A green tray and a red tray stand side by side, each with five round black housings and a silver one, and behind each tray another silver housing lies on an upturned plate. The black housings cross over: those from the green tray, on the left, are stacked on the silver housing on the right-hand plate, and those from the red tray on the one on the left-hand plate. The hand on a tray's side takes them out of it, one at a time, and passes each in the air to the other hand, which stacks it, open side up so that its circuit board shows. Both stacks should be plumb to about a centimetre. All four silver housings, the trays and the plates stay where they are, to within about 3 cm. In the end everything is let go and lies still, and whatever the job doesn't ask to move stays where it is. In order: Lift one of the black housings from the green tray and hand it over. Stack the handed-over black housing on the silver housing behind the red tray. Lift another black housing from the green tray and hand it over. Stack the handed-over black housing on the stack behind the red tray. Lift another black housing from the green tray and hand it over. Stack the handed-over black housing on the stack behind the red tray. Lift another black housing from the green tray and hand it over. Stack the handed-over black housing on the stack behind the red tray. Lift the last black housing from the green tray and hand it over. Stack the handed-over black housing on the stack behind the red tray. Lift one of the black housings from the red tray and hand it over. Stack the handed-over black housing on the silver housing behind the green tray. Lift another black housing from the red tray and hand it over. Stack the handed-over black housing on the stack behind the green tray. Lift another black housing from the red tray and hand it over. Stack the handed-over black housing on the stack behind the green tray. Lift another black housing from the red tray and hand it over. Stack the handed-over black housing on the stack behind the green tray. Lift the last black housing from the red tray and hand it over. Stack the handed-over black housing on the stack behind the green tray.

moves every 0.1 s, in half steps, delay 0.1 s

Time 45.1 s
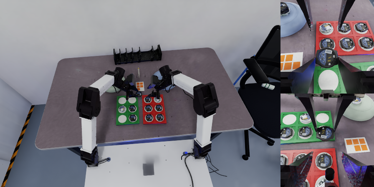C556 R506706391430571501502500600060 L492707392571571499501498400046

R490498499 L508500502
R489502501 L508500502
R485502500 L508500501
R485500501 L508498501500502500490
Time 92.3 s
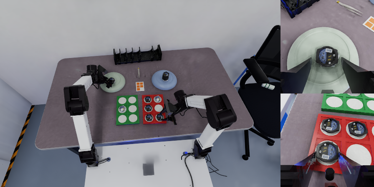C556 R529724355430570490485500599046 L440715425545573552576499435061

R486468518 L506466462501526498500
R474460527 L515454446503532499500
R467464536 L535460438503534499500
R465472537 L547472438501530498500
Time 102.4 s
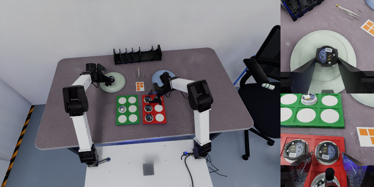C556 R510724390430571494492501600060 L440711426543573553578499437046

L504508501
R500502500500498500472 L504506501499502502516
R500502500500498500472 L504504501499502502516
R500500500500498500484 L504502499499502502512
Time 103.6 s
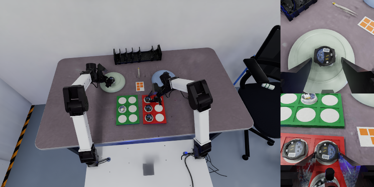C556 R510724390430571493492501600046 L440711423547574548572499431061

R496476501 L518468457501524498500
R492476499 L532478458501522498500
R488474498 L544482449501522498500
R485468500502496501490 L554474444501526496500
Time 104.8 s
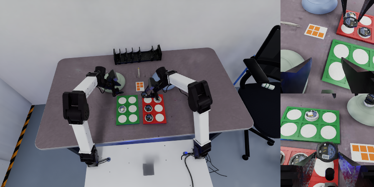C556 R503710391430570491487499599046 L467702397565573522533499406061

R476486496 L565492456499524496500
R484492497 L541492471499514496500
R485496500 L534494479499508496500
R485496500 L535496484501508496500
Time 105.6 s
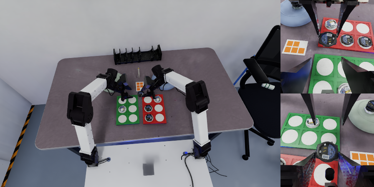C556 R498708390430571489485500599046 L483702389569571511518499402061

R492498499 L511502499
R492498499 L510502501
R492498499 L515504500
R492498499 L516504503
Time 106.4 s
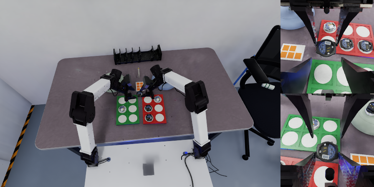C556 R496707390431571489485500599046 L487703389569571511518498402061

R496500501
R496498501
R496498501
hold
hold
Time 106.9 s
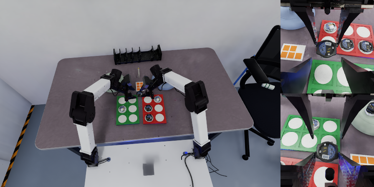C556 R496707390430571489485501599046 L487704389569571511518498402061

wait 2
L508500502501502498500
L514504502
L522508503501502496500
L526510504
L522508505501500496500
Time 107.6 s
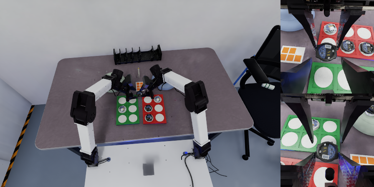C556 R496707390430571489485501599046 L490705390570571511517499402061

L516506503
L510502503
L506504502499500497500
L504504501499500497472
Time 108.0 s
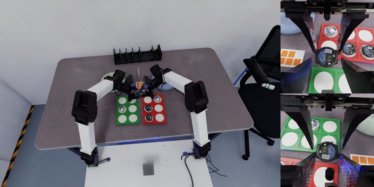C556 R496707390430571489485501599046 L492705390571570512518499402061

L502502501501500498472
L503500499501500498485
L501500498501500498488
L500498500500500500488
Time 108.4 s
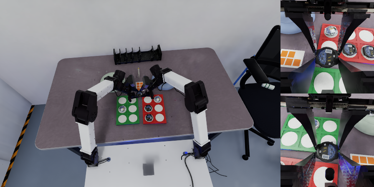C556 R496707390431571489485500599046 L493706390571569512518499402046

L500498500500502500488
R500498500499500502516
R502500501499500502516
R508498501500498500511 L489500501501494498490
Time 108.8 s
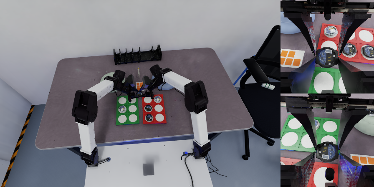C556 R495707390430571489485501599059 L493705390571569512518499402046

R515498500 L475500500500486500490
R523500493500496500500 L449496509500476500490
R530498486500494500500 L431494520501470503490
R521498488 L446498518501478503490
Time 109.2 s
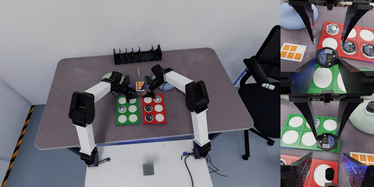C556 R499707390430571489484500599060 L485705390570569520529498404046

R518500483 L448498519499482502490
R521504475500494500500 L439496520499480502490
R524502476 L425496524499478502490
R523504474 L424496526499478502490
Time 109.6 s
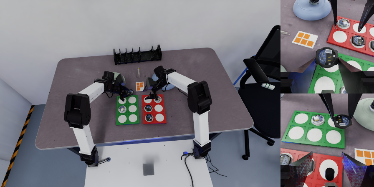C556 R503708386431571486482502598060 L474705394566569528540499409046

R522506471502494501500 L424498526499478502490
R517506474501494503500 L425498524499478502490
R517508474 L426498527499478502490
R516510471502496501500 L428498529497478503490
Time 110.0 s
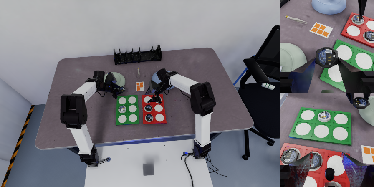C556 R506710381431571485480502598060 L460704399562569537552499415046

R515508473 L427498531497478503490
R514512475504494501500 L425504530497476503490
R514516475502494501500 L425506530497476501490
R512516475 L431504532497478501490
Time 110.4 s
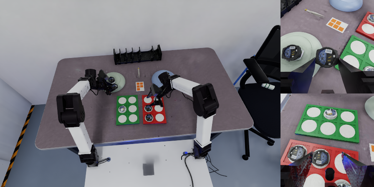C556 R509713376432571483478502598060 L446704405556570545564498423046

R507508483 L455502523499486502490
R502508492 L464504520499488502490
R502512494 L464504522497488501490
R502514492 L461504523499486502490
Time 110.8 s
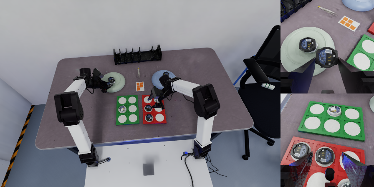C556 R510715374432571483478502597060 L439704409552570549570498428046

R502512492 L465506518499486504490
R502510494502496501500 L472506516499490504490
R502508494 L481504513499492502490
R502508494 L486504510497494501490
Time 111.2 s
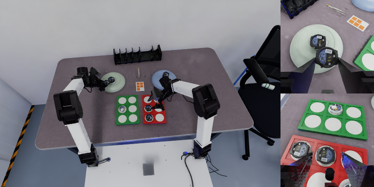C556 R510716373432571483477501597060 L434704412549570552574499432046

R502510494 L487506513499494502490
R501510496 L485510514499492502490
R501510496 L484510516499492502490
R501510496 L486506517499492502490
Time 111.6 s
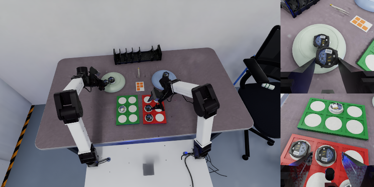C556 R510718373432571483477500597060 L433705414547571553575498434046

R501506496 L490504511
R501504496 L492504506
R502504494 L492504504
R502502494 L492502504
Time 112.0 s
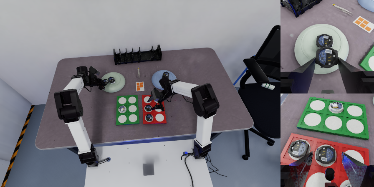C556 R510718373432571483477500597060 L432706415547571553576498435046

R501502496 L492502504
L495502503
L496502501
hold
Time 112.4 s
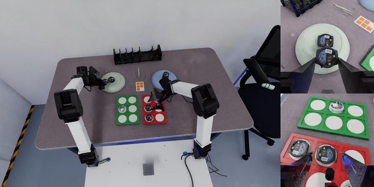C556 R510719373432571483476500597060 L432706415546571554577499436046

hold
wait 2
R501506498 L512502514
R503510499 L523502526
R503518499 L541502543
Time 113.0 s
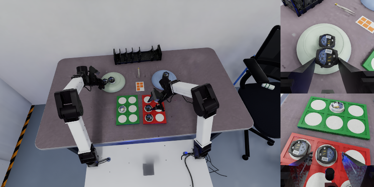C556 R510720372432571483476501597060 L432706418545571554578499437046

R502524501 L550502552
R502518501 L535504534
R502512501 L521508519497500501490
R499510502 L513512517
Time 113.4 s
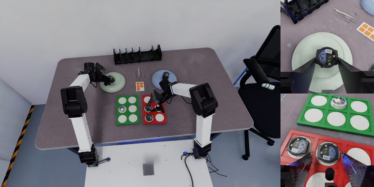C556 R511723372432571483476501597060 L439707425545571554577499436046

R500510500 L511516510497498503490
R502506501 L511514504
R502504501 L506508502
L501506503
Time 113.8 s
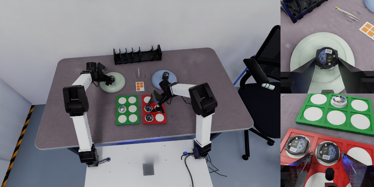C556 R511724372432571483476500597060 L441709426544573553578499437046

R500502500500502500472 L502504501502500501516
R500502500500502500472 L502502501500500500516
R502502501498502499484 L502500501500500500511
R502500501498502499488
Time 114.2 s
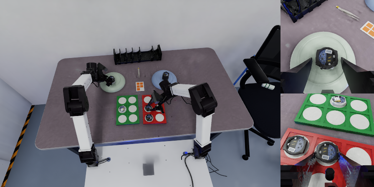C556 R510724373431571483476499597046 L441710427544572554578500437060

R502500501498502499488
R500500500500500500488
R499494502 L499492489500510500500
R499488502500502500490 L495484482500518500500
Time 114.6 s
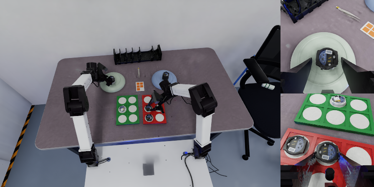C556 R511724372431571483477500597046 L441710426544573553577500436060

R496476505 L507470458501528498500
R494466511502504501490 L517462440501534498500
R489464515 L538464434501534498500
R486468517500504500490 L551476434501532498500
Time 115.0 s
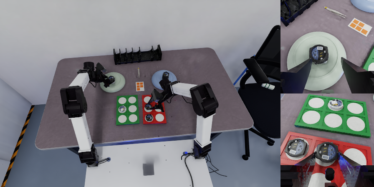C556 R510720374430570485479500598046 L443704418553572544565499424060

R486470517 L554482437501528498500
R486474518 L556484443501528498500
R484478522501502498490 L560486446501528498500
R483482520 L560488446501528498500
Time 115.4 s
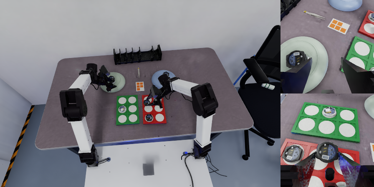C556 R507714378430570486480500598046 L453702408559573535551499414060

R483484522501504498490 L561490446501526496500
R483484522 L563490449501526496500
R482486524 L562492451501526496500
R480486523499502497490 L563494453501526496500
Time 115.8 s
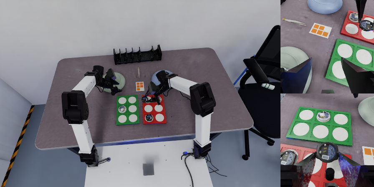C556 R503710383430570487482500598046 L465701399565572525537499407060

R480488523 L565496454501526498500
R481490521501504498490 L565496456499524497500
R487496513 L539494471499516497500
R487496513 L532496479499510496500
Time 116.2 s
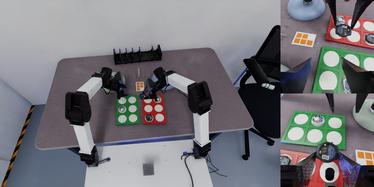C556 R500708386430570488483500599046 L476702392568572515524498403060

R487496515 L535498482501510496500
R486496512 L541498484501510496500
R488498511 L533496488501508498500
R491498510 L525498489
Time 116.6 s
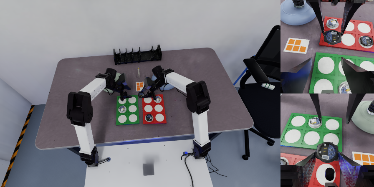C556 R498707389430570488484500599046 L482702389569572512519499402060

R494500504 L514500494
R493500502 L511502499
R492500504501502498490 L512502502
R492500506 L515504500
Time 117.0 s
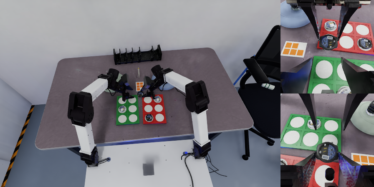C556 R497707389430571488484501599046 L484703389569571512518499402060

R492500506 L516502501
R492500504 L514502502
R493500502 L512502502
R495502503 L506500502
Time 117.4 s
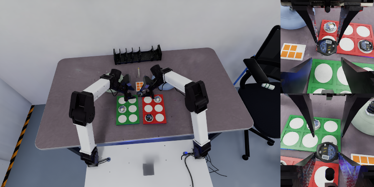C556 R496707389430571488485501599046 L487703389569571511518498402060

R497502503
hold
hold
hold
hold
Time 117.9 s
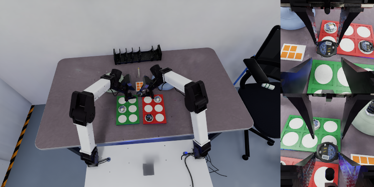C556 R496707390431571488485501599046 L487703389569571512518499402060

hold
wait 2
L506502500
L514506502501502498500
L522510503
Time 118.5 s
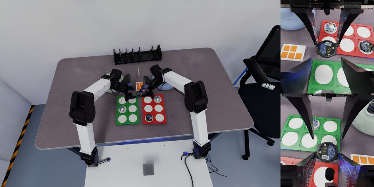C556 R496707390431571488485501599046 L488704389569571511518499402060

L526510504
L520508504501500496500
L513506504
L508504502
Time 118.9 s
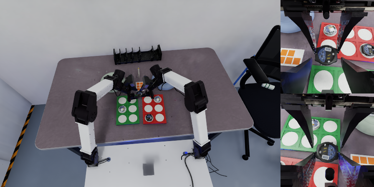C556 R496707390431571489485501599046 L492705390570570512517499402060

L508502501
L504502499499502497473
L503502499498502499473
L503498499501502498485
